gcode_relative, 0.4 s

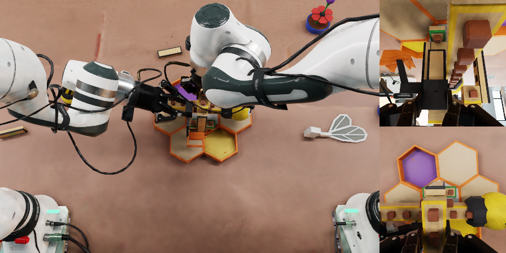R 336 -12 196, 0 1 -100, -6 -100 -1, 32. L 306 46 170, -5 -87 -49, 100 -7 1, 38. Camera -89 19 1042, 36 1 -93, 0 -100 -2

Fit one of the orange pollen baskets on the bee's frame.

T1 G91 G1 X0.3 Y-0.2 Z0.0 A0.0 B0.0 C0.0 S0.0
T2 G91 G1 X0.4 Y-1.3 Z-2.5 A0.1 B0.0 C1.6 S0.2
